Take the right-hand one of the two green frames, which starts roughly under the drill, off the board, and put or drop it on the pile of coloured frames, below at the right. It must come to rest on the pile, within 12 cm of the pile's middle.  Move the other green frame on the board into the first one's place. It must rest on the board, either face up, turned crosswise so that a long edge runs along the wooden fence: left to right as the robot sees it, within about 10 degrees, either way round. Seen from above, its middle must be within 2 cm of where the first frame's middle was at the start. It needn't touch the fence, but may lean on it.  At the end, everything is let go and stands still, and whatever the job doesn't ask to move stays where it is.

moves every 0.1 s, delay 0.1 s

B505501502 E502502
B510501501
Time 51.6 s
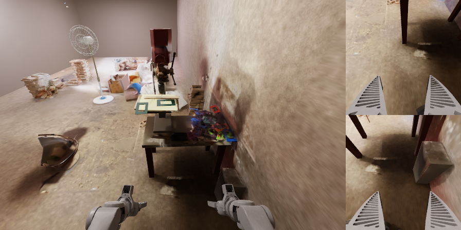C532 R568714352502586550600498499119e554609234 L447714350498586551600502500119e438609232 E500533

B515502501
B519502500
B520503500
B521503500
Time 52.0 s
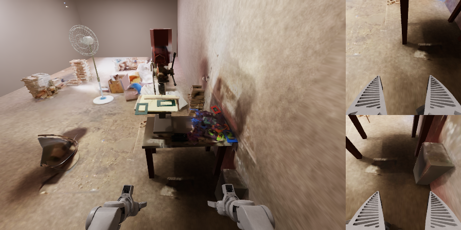C532 R569713355503586551600498498119e553608236 L447713354499586551600502499119e437608235 E500533

B521503500
B521503500
B522503500
B522503500
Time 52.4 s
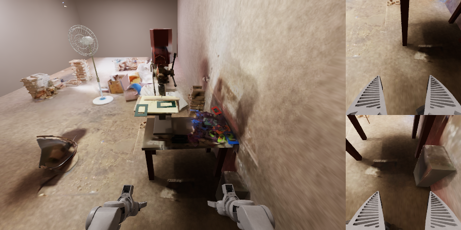C533 R569718355503586551600498498119e553613237 L447718354499586551600502499119e437613236 E500533

B522503500
B522504500
B521504500
B521504500
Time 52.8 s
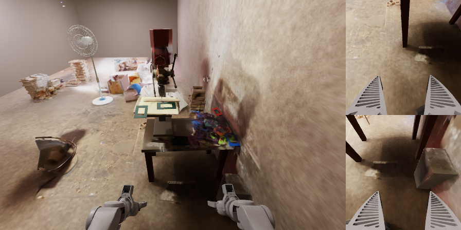C532 R569711350503586551600498498119e554606231 L448711349499586551600502499119e438606230 E500533

B521504500
B521503500
B522503500
B522503500
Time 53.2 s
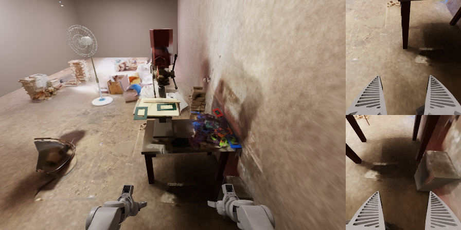C532 R571714351503586551600498498119e556609233 L450714350499586551600502499119e440609232 E500533

B522503500
B522504500
B522504500
B521504500
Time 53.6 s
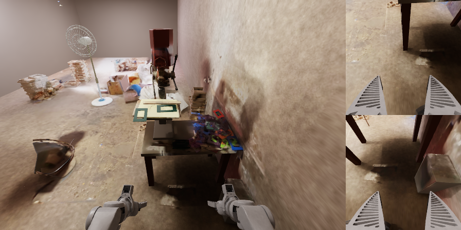C533 R568714350503586551600498497119e552609231 L447714349499586551600502499119e436608231 E500533

B521503500
B521503500
B521503500
B522503500
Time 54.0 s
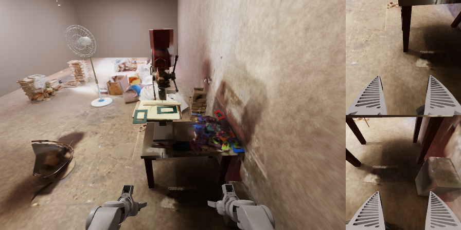C533 R567716353503586551600498497119e551611234 L446716353499586551600502499119e435611234 E500533

B522504500
B522504500
B522504500
B522504500
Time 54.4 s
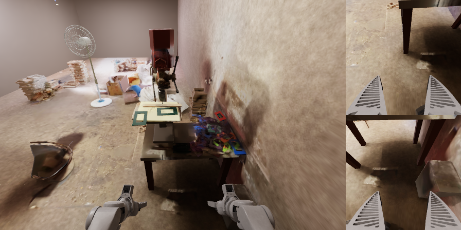C533 R568714351503586551600498498119e552609232 L446714350499586551600502499119e436608232 E500533

B521503500
B521503500
B521503500
B521503500
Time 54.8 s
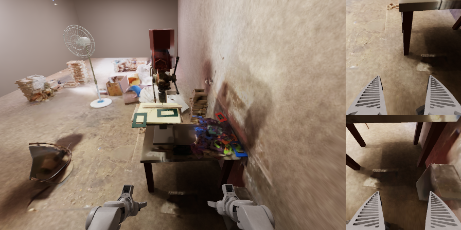C533 R569714351503586551600498498119e554609232 L448714349498586551600502500119e438609231 E500533

B522504500
B522504500
B522504500
B522504500
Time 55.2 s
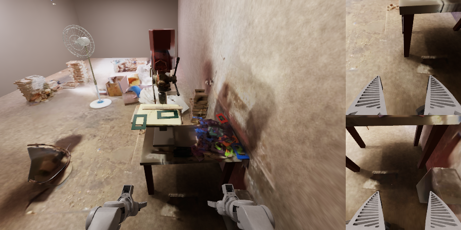C533 R565716353503586551600498498119e550610234 L444716352499586551600502499119e434610233 E500533

B522503500
B521503500
B521503500
B521503500
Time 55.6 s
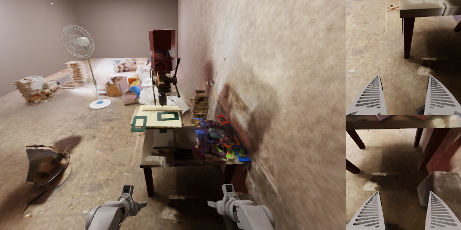C533 R568718353503586551600498498119e552613234 L446718352499586551600502499119e436613233 E500533

B521503500
B522504500
B522504500
B522504500
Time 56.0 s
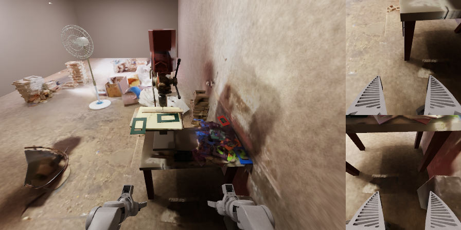C532 R571713355503586551600498498119e556608236 L450713353499586551600502499119e440608235 E500533

B522504500
B522503500
B521503500
B521503500
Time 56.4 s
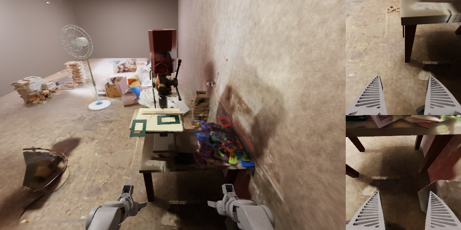C533 R564711353503586551600498498119e548606234 L442711353499586551600502499119e432606234 E500533

B521503500
B521504500
B522504500
B522504500
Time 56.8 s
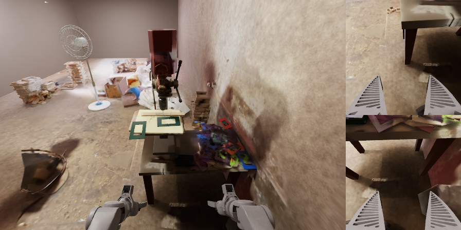C532 R570713354502586551600498499119e555608235 L448713352498586551600502500119e439608234 E500533

B522503500
B522503500
B521503500
B521503500
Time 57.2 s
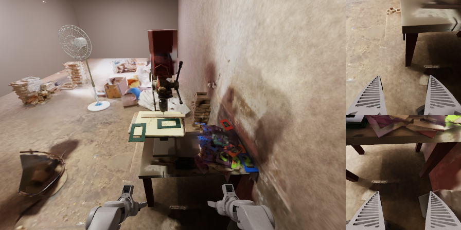C533 R571715348503586551600498498119e555610230 L449715348499586551600502499119e439610229 E500533

B521504500
B521504500
B522504500
B522504500
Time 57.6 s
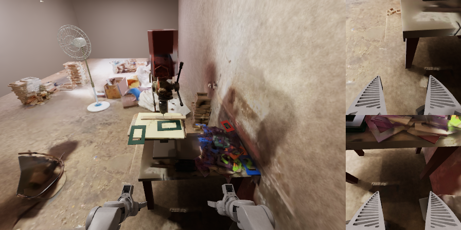C533 R567715349503586551600498498119e552610230 L446715347498586551600502500119e436609229 E500533

B522503500
B522503500
B522503500
B521503500
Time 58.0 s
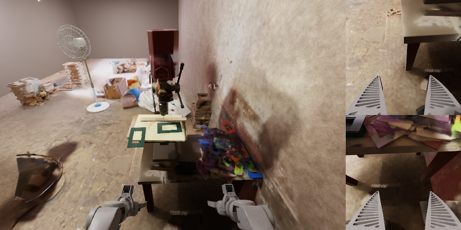C533 R572717353503586551600498498119e556612234 L450717352499586551600502499119e440612234 E500533

B521503500
B521504500
B516503500
B512503500
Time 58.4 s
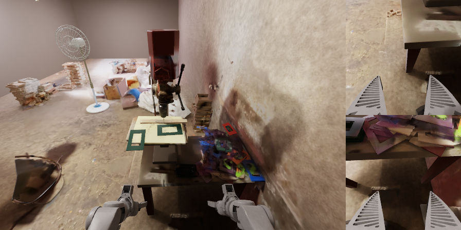C533 R566715352502586551600498500119e553610233 L445715349498586551600502501119e437609230 E500533

B507502501
hold
hold
hold
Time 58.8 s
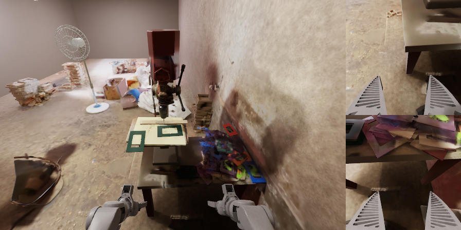C532 R567712352503586551600498498119e551607232 L445712350499586551600502499119e435606231 E500533

hold
R488481503504498501492 L501480499503502500490
R476462506508496501492 L502460499507504500490
R469454505510494502487 L502451496508505500485
R470454503509494502491 L502452494508505500490
R472453504510494501487 L503452495508505500484
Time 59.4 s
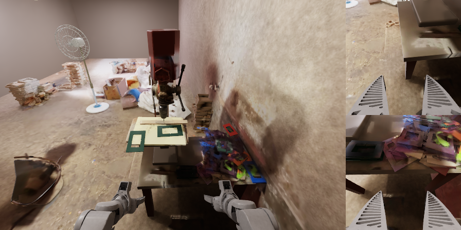C532 R556694355497579561600500505101e551605223 L446694350502580560600502494098e432604221 E500533

R471453505510495501491 L502452495508505499490
R471453505510495501487 L502451495508506499485
R472452506510495501491 L502451495508506500490
R473452506510495501487 L503451496509505500484
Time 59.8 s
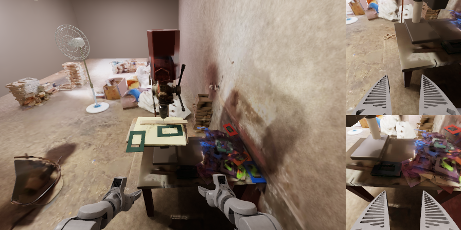C532 R545678357491571570599501512085e551603215 L447676349507574567599503487079e428600212 E500533

R473452507510495501491 L503450497509505500490
R473451507510495501487 L504450496508505500485
R473451507511495501491 L504450497509506499490
R473451508511495501487 L505450499509506499484
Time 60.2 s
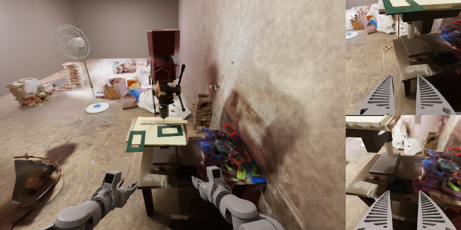C532 R531655360483559579598501520064e552601209 L448653349513563576598505480055e424594203 E500533

R474452509510494501491 L506451501509505500489
R475451512510498501492 L508450506508500499492
R474450515510501501500 L508451509507495498500
R475449520510505502500 L510452514506490498500
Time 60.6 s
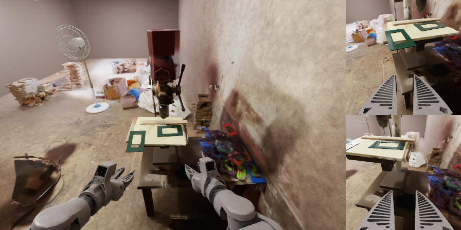C532 R521639363479549585597500524053e551600208 L450636350514555582598506479043e423592199 E500533

R478449523510508503500 L509451519506487498500
R478449525509509503500 L509450522507487497500
R478451525509509503500 L508450523507487497500
R487469516506506502500 L503469516504492498500
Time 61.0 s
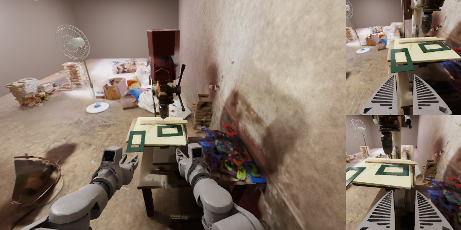C532 R510617372488536592599501513052e542599211 L455616357500548588600504498042e434600207 E500533

R496488507502502501500 L499486508502497499500
R501498502 L497496502
L498498501
L499498501
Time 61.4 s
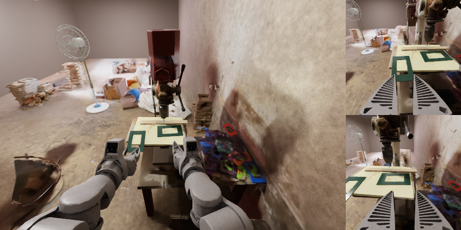C532 R509615373489534593599502511052e538599213 L455613359498547588600503501042e439603212 E500533

L499499501
L499499501
L499498501
L499498501
L499499501
L499499501
L499499501
L499499501
L499499501
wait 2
R500500506 L501500506
R500501512 L502502511
R501502515 L503503512500499500500
R500502515 L503503512
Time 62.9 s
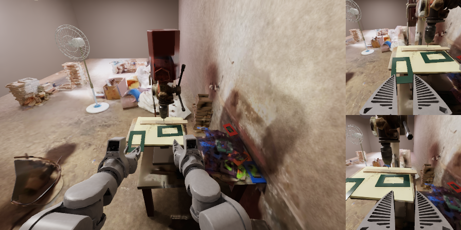C532 R510614376489534593599501511052e538600216 L455613362498546589600503501042e439603214 E500533

R499502515 L503503513500499500500
R499502515e504506518 L502503513
R499502515e505506518 L503502513500499500500
R502502510 L502501508
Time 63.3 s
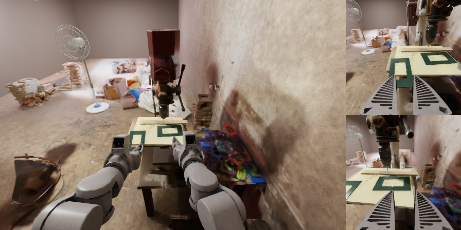C532 R509615382489534593599502511052e537601222 L456614367496546589600503502042e441605220 E500533

R501502510 L502501507
R501503512 L502503510500499500500
R501502515 L503503512
R500502515e504504517 L503502513500499500500
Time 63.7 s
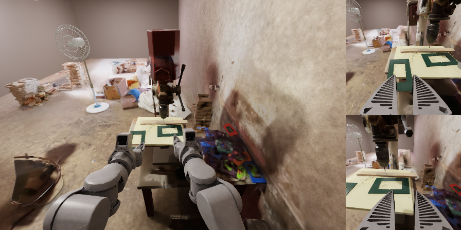C532 R510615387489534593599501511052e538602227 L458616371495546588600503504042e443606224 E500533

R499502515500501500500e505504517 L502501513
R502502515 L503502513501499500500
R501501514 L503502511
R502500511 L502501508
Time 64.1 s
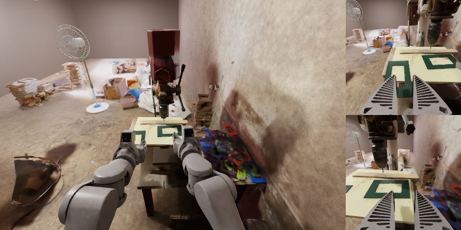C532 R510616392490534593599501510052e538603233 L458617375494546589600503505042e444607228 E500533

R500500510 L501500508500499500500
R499500510 L501501508e507501508
R499500510e506503511 L502501508
R499500509e508503510 L503501507
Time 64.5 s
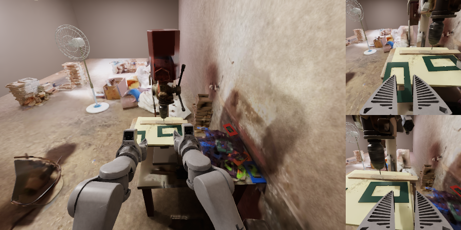C532 R510617396490534593599501510052e538604236 L459617378493546589600504506042e446607230 E500533

R503500509 L503500507500499500500
R502500508 L502500507
R502500507 L502500506
R501500506 L501500505
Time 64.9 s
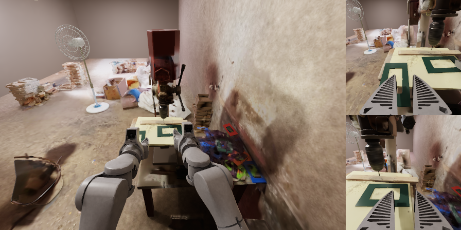C532 R510617399490534593599501510052e539604240 L460618381492546588600503507042e447608233 E500533

R500500505 L500500505
R499500505 L500500504
R499500505e506502506 L500500504
R500500504e507502506 L500500504
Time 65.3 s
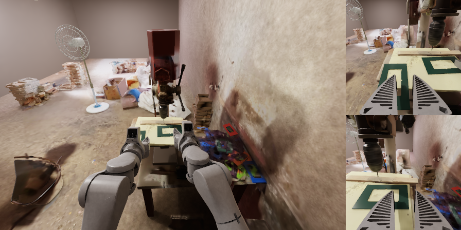C532 R510617401490534593599501510052e539604242 L460618382492546588600503507042e448608235 E500533

R502500504 L500500503
R500501503 L499500503
R500501503 L499500503501499499500
R501500503 L499500503
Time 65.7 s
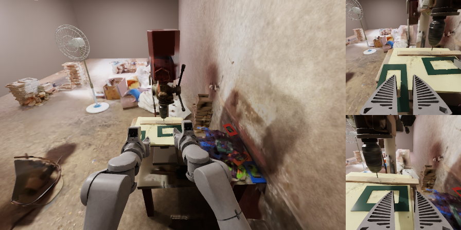C532 R510617402490534593599501510052e540605243 L460618383492546589600503507042e448608235 E500533

R501500503 L500501501e495500503
R501501504 L500502501e494500504
R501501504 L500501502
R501500503 L501501502
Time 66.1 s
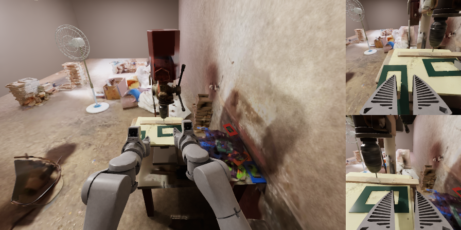C532 R510617403490534593599501510052e540605244 L460619384492545589600503508042e447608236 E500533

R500500503 L501501502
R499500503 L501500503
R499500503e506501504 L501500503
R500500503e506502504 L502500502
